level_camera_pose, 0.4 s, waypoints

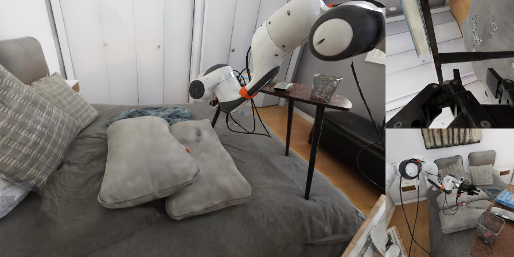R 170 297 1030, 41 26 87, -31 94 -14, 38. Camera 245, 3 44 90, 100 -6 0
R542574507541526587469594486038

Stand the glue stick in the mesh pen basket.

R531591493521560577430564470038
